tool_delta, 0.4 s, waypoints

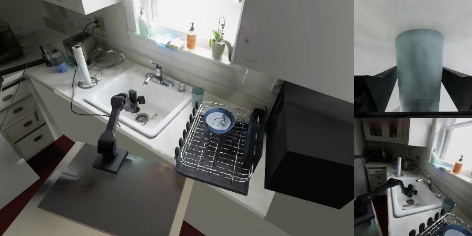R -355 1137 1324, -21 43 88, -97 1 -24, 77. Camera 1000, 0 71 70, 100 0 0

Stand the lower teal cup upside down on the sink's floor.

R501500500500500500509
